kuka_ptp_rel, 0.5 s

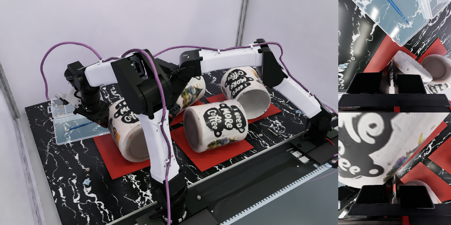R joints 58 141 132 -55 -6 30, 261 180 90, 15 42 -90, 54 -79 -28, 0. L joints 13 104 78 -43 10 -25, 384 353 97, 39 -9 -92, 52 -80 30, 0. Camera -424 576 752, 69 -41 -60, -52 -85 0

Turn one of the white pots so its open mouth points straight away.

R: PTP_REL {A1 0.01, A2 -0.22, A3 -0.65, A4 0.46, A5 0.14, A6 0.21}
L: PTP_REL {A1 -0.05, A2 0.02, A3 0.02, A4 0.00, A5 -0.03, A6 -0.04}
